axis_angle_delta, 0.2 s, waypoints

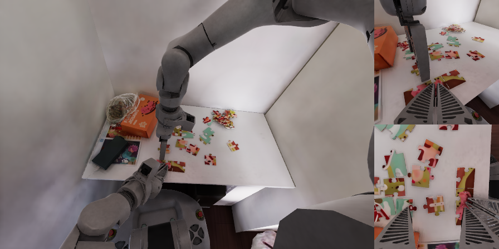R 395 -43 37, -1 5 -100, -97 25 3, 119. L 304 -35 18, 59 -50 -64, -65 -76 -1, 5. Base. Head -14 52. Camera 54 9 625, 59 -23 -77, -19 -97 15

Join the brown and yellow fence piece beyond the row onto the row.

right position: 0.4 -0.1 -0.6; rotation: -0.27 -0.17 0.95 5.0
left position: 0.0 0.0 0.0; gripper: 0.6
base: 0.0 0.0 0.0
